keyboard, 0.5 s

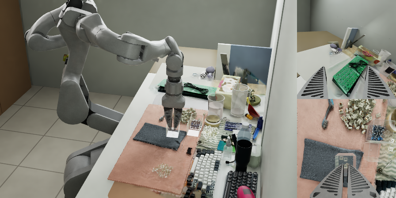R 112 1015 1611, 0 100 -1, 98 0 -18, 11. L 31 906 2147, 92 39 9, 23 -32 -92, 119. Base. Camera 1071, 0 48 88, 100 0 0

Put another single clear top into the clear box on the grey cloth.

R> f5 w1 z15 L> x1
